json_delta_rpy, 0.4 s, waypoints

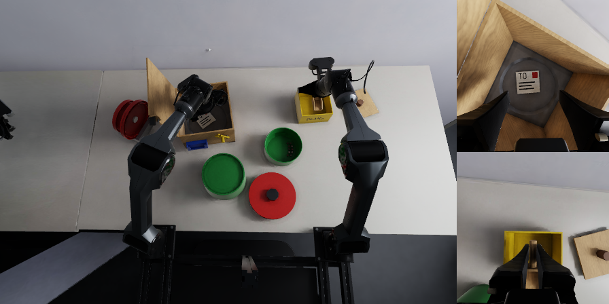R 532 -268 103, 37 3 -93, 8 -100 0, 11. L 460 141 112, 26 10 -96, 58 -81 7, 83. Camera -1 1 1031, 30 5 -95, 1 -100 -5

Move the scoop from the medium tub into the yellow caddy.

{"right": {"position": {"x": 0.0, "y": 0.0, "z": 0.1}, "rotation": {"roll": 0.0, "pitch": 0.0, "yaw": 0.1}, "grip": 0.00}, "left": {"position": {"x": -10.7, "y": -1.2, "z": -31.6}, "rotation": {"roll": 0.2, "pitch": 5.3, "yaw": 2.0}, "grip": 0.84}}
